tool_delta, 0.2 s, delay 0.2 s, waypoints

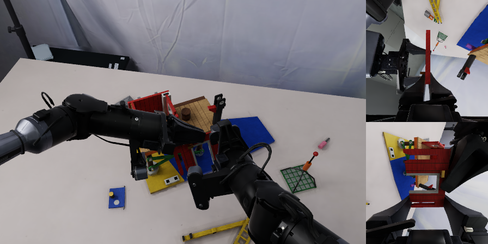R 77 481 311, -18 50 84, -27 -85 45, 71. L 26 455 316, 95 31 3, -19 50 84, 5. Camera 734, 0 79 61, 100 0 0

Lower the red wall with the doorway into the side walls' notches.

R501501500500500501516 L500501500500500499495
